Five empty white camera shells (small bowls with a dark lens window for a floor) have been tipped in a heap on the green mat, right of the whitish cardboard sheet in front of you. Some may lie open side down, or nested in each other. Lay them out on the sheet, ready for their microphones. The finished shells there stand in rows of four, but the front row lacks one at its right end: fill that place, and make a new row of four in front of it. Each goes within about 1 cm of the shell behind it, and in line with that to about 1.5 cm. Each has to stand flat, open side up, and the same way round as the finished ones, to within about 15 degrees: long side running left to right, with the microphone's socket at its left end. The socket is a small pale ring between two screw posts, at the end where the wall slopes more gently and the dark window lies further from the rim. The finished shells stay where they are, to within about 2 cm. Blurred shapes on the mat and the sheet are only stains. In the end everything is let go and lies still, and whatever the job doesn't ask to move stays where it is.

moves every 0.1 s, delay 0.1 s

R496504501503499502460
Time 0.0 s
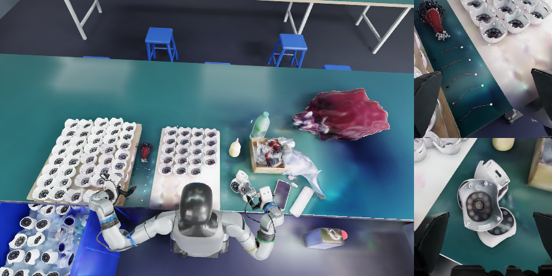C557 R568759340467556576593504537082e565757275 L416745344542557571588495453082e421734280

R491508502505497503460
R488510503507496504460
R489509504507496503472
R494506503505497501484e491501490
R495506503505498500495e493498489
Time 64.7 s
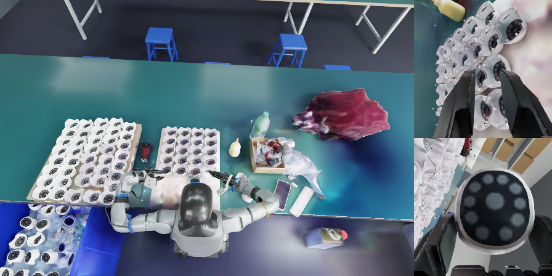C557 R510760366409502542477414455061e575733320 L456754358583546531485573433022e418737300

R484495498516489498500 L510506503505509504500
R486496498514491498500 L509504504504508504500
R486496498515491498500 L508507503503508504500
R484496498517489498500 L509507503504509505500
R485496498514490499500 L508506502503508504500
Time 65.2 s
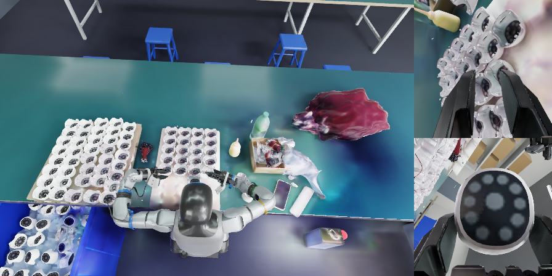C557 R505759366405497530482425437061e572736324 L460755360584548525473577442022e418738306

R486497498515491498500 L508509501502508504500
R484496498516490498500 L509507502504509505500
R485496497514490498500 L508504503504508504500
R487497498514491497500 L507506502504507505500
R487497498514490498500 L508506503504508504500
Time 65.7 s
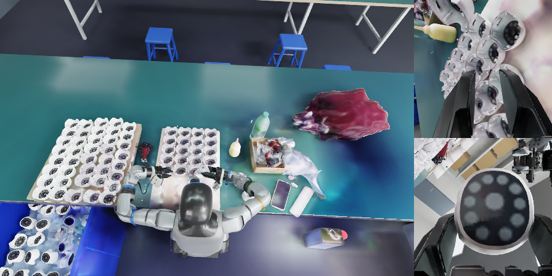C557 R500759367402496519487439422061e568738329 L464758361584552518463578450022e420742312

R485497497514490498500e490508509 L509504503505508504500
R487498497513491498500e491507508 L508504503504508504500
R488496498513491498500 L506504502504507504500
R488497497512491498500 L507503503504507503500e503497511
R490496499512493499500 L506502503504506503500e502494509
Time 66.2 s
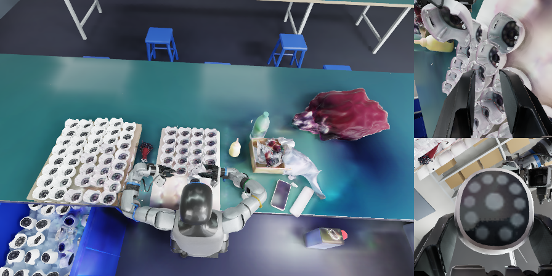C557 R495759366400497507496453412061e564740332 L467760362583554511454579460022e422745317

R490496498511493499500 L505503502503505503500
R490496498510493499500 L505502502503505503500
R491496498509493499500 L505501502503505502500
R491496497508494499500 L505500502503505502500
R492497497508494499500 L504500502503504502500
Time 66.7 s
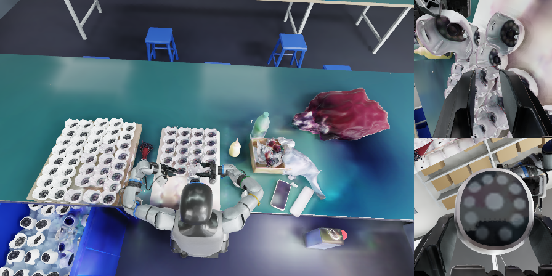C557 R492759367400498500501464407061e561741335 L469761363582557507448579466022e424744320

R492497497508495499500 L504499502503504502500e501493506
R493497497506495500500 L503499502502503502500e500492505
R493497497506495500500 L503500502502503502500
R493497497506495499500 L503500502502503501500
R493497497507495499500 L504498502503503501500
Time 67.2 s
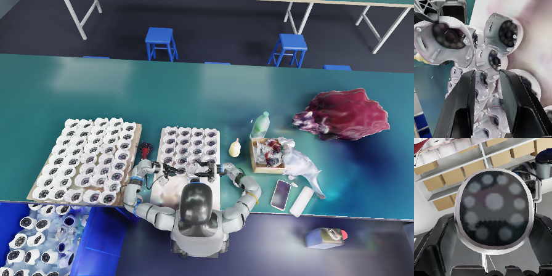C557 R491759367400499495505471405061e559741337 L471762364581559505445578470022e424743322

R493497497506495499500 L504498502503503501500
R492497496506494499500 L504499502503503501500
R493497497506495499500 L504498502503503501500
R493498497507495499500 L503498502503503502500e501493505
R493498497507495499500 L504498502503504502500e501492506
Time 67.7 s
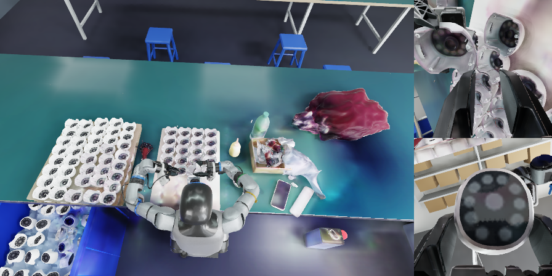C557 R489759367400500491508477403061e557741338 L472763364580560503443578475022e425744324

R493498496506495499500 L503499502502503501500
R494498497504496500500 L502499502
R496498497503496500500 L502498501
R496497497502497500500 L502496502
R497497497502497500500 L502496501
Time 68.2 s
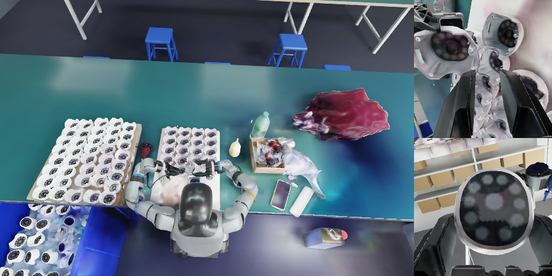C557 R488759367401501489511481402061e556741339 L472763364579561502441577476022e426742325

R496497496502497500500 L502496501
R498498497 L501497501
R499499498 L501497501
R499500498
hold
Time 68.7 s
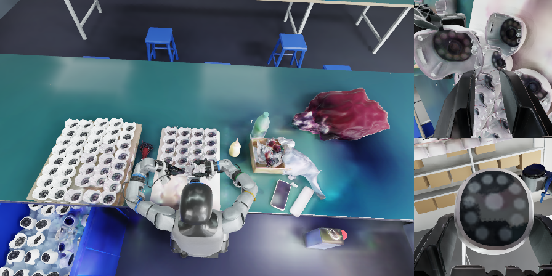C557 R487758366401502487513482402061e555741339 L473762365579561502441578478022e426742325

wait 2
L506503500499500498500
L512506501497499496500
L511507501497499496500
L509507502
L508507501
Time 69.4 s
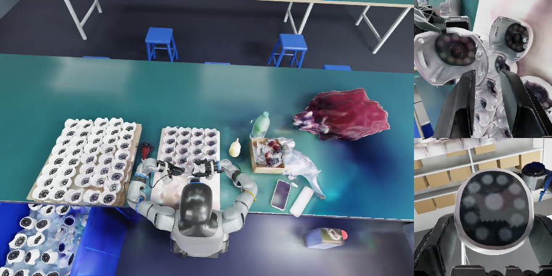C557 R487758366401502486513482402061e555741339 L476764365582558501444579476022e427744326

L508508501
L507507500
L506505500
L505505500
L505504501
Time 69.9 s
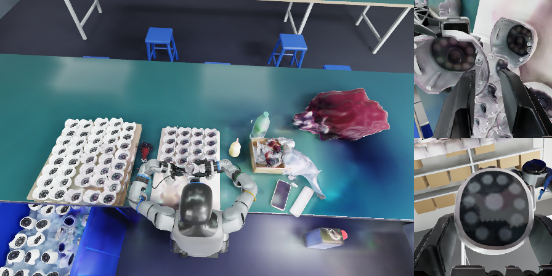C557 R487758366401502486513482402061e555741339 L479766365582557501445580475022e428746326

L505505501
L504504500
L504504500
L502503500500500500479
L501502500500500500479
